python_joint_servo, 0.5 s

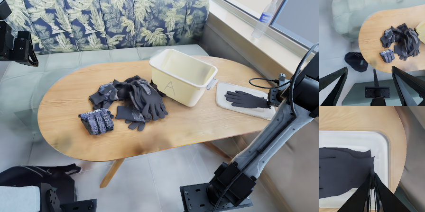R joints -55 131 100 -35 -15 -28, 340 -639 34, 44 -18 -88, -40 -92 -1, 9. L joints 13 76 99 -84 5 11, 270 277 319, 49 2 -87, 1 -100 -2, 98. Camera -92 5 544, 66 -16 -74, -15 -99 8
right.servo_j([-0.954, 2.283, 1.743, -0.611, -0.254, -0.486])
right.gripper.move(0.009)
left.servo_j([0.227, 1.329, 1.729, -1.472, 0.088, 0.195])
left.gripper.move(0.098)

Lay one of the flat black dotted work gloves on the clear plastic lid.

right.servo_j([-0.954, 2.282, 1.750, -0.609, -0.258, -0.484])
right.gripper.move(0.004)
